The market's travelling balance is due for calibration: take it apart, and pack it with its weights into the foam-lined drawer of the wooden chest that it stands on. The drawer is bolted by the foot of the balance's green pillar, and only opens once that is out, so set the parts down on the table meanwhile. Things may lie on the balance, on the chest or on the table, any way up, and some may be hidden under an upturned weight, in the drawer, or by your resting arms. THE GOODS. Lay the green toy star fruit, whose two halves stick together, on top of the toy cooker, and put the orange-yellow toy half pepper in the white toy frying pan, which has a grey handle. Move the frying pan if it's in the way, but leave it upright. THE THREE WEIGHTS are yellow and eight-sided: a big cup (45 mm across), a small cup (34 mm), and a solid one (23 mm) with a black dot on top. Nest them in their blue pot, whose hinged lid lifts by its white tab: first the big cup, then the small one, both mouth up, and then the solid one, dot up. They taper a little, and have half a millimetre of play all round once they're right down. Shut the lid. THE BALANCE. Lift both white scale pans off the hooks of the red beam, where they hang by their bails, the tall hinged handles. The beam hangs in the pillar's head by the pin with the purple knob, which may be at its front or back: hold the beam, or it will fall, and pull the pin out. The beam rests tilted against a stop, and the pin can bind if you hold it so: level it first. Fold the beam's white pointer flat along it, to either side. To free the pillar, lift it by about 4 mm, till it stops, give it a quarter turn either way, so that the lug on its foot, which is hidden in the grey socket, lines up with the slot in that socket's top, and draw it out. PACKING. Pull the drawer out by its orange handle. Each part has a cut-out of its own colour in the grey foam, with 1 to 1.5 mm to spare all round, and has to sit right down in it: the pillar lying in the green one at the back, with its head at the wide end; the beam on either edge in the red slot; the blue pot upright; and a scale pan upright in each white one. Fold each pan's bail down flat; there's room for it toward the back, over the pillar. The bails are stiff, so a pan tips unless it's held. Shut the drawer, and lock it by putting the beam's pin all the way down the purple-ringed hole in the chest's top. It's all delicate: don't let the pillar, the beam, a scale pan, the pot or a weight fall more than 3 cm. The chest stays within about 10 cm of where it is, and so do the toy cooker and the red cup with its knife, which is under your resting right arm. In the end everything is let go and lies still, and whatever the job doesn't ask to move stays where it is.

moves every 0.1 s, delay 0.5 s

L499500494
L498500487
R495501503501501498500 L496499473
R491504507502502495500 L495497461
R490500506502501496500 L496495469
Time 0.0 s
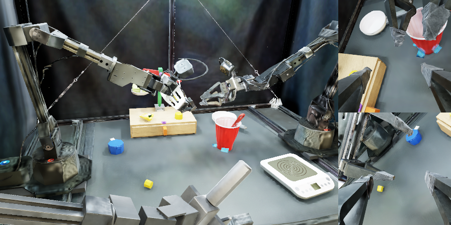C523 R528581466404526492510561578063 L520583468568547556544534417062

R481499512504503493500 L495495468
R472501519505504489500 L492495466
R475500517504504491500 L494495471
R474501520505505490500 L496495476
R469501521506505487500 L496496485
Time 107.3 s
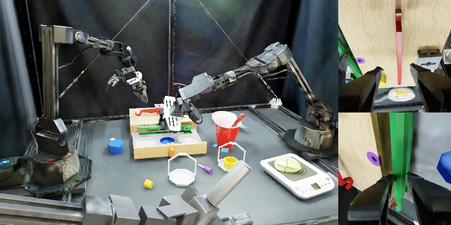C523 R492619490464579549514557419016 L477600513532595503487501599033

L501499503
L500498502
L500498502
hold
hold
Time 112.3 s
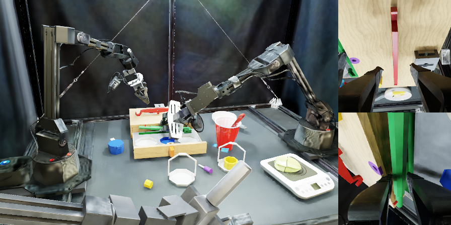C523 R493622492454567559503567426016 L478601515533594505485500599033

hold
hold
hold
hold
R499498499
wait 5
R499499499500500500514 L501505500
R499499500500500500508 L503511501
R499500501500500500505 L506522500
R501501505 L507531499
R501501507 L506529497
R502500502 L506525495
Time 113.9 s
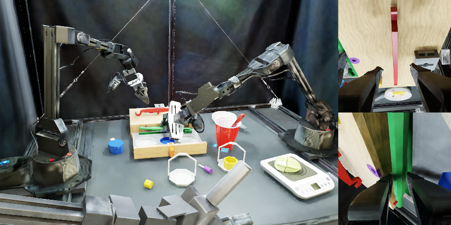C523 R493622492454567559503567426017 L478601515533594505485500599033

R503499497 L505523495
R503494493 L504519495
R502491490 L502516494
R502490488 L501511495
R500487488 L500511495
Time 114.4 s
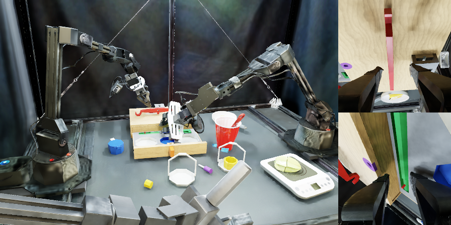C523 R493621490454567558504567426023 L480607517534594507484498599033

R500487490 L500511494
R499484490 L500508495
R499482491 L500505497
R499482491 L500503499
R499484493
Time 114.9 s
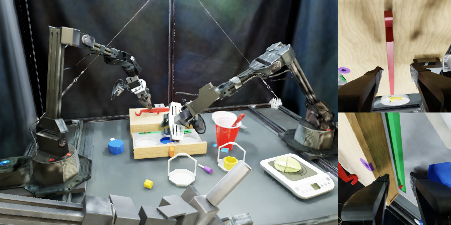C523 R495622487456568559504567426023 L481610517534594507484499599033

R499487495
R498488496
R498489497
R498489496
R498491497
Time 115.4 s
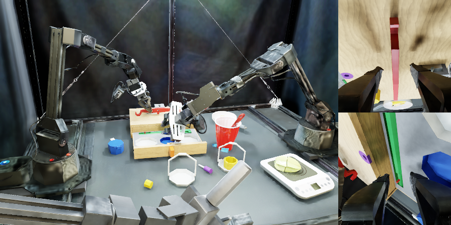C523 R495620485456567559504567426023 L481612516533594505485500599033

R499495498
R500498500
hold
hold
hold
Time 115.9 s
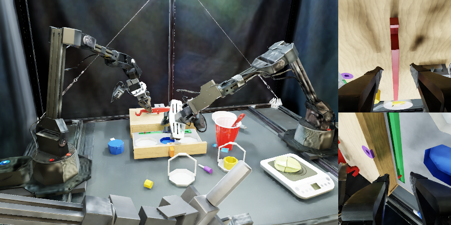C523 R495617484455567559504567426023 L481612516533594505485500599033

R500500499501497500500 L500500500500499500467
R500500498503495500500 L500500500500500500467
R501499492505489500500 L501499500500500500480
R502500490507484499500 L500499500500500500493
R502499485509480499500 L500499500500500500493
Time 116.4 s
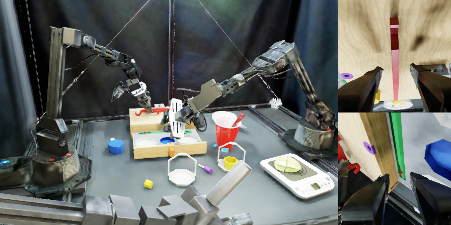C523 R494616484454567559504567426023 L481612516533594505485500599033

R502499484510478499500 L500500500500500500493
R503499483510477498500
R503499482509477498500
R504501483509477498500
R505500483509477498500
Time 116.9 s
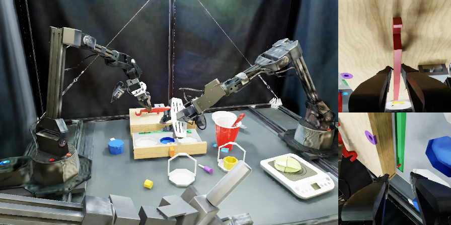C523 R493614481444562555515573433023 L481612516533594505485500599008

R506501483508478497500
R507501484508478496500
R508503485508478495500
R509504487508478495500
R510506490507478495500
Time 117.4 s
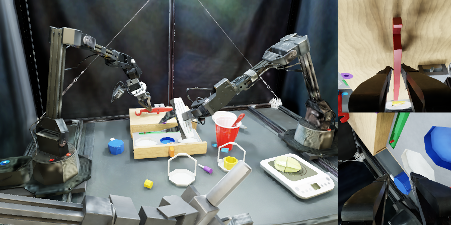C523 R493611473428556540536580452023 L481612516533594505485500599008

R510506491506478494500
R512507491506478493500
R513507491506479493500
R514508489505479494500
R514507490504479494500
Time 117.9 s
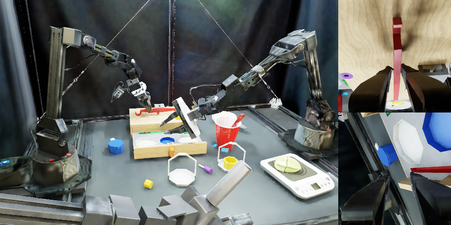C523 R495609464419556519551583477023 L481612516533594505485500599008

R515507490504478494500 L500496500
R516506491505478494500 L500491500
R516506490504478494500 L501481496
R517505488504478494500 L503471494499500499493
R516504490504480495500 L507468483498499497493
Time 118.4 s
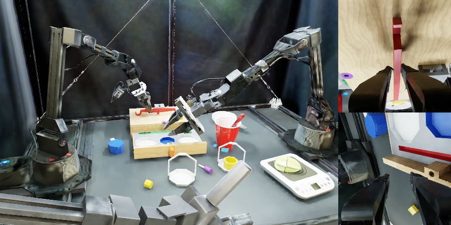C523 R499608457420560496560580503023 L481612516533594505485500599008

R514502491503481496500 L510470473496499496493
R509500494502486497500 L509479473496500497493
R508500496502488497500 L509488467495500498493
R508500496502488497500 L509494463494500498493
R508500496503488498500 L510495459493500498493
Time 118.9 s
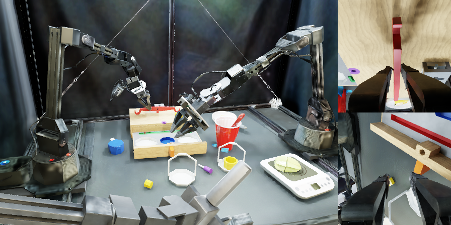C523 R506608451430567474559574531023 L481607513533594501485504599008

R505501498502492498500 L509496469495500498493
R506501497502492498500 L508498469495500498493
R507501497502490497500 L507499465494499498493
R508501496502488497500 L509499460493499498493
R505501498502491498500 L508498469495500499493
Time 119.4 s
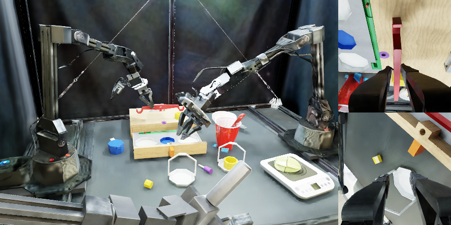C523 R511608446440571462553570548023 L485603498536593493485513598008

R506503498502492497500 L508500470495500499493
R507503497503491496500 L508502465493499499493
R510503496503488496500 L509503460492499499493
R507504497502491497500 L508501469494500499493
R508505496503490496500 L507506470494500499493
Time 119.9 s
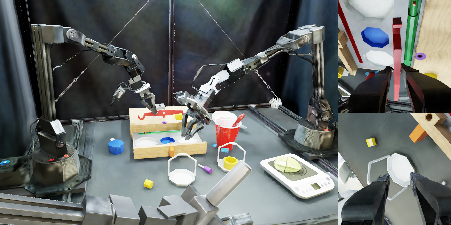C523 R514607443449574456545567559023 L489603484537592485486522597008

R511507495504488495500 L507511468493499499493
R510507494504488495500 L507511469493499499493
R512509492505486494500 L505517476495499500493
R515511490507483492500 L504522484496499500493
R519512487508480491500 L502522491497499500493
